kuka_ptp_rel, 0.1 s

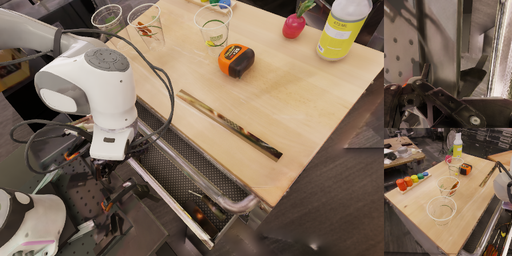R joints -92 -67 111 -156 75 107 33, 222 -35 -91, -44 2 -90, 90 1 -44, 87. Camera 320 -372 451, 20 46 -86, 71 -68 -20

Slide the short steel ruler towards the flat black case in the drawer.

PTP_REL {A1 -0.51, A2 -0.16, A3 0.03, A4 0.08, A5 0.02, A6 0.05, A7 -0.48}
GRIP(87.2)
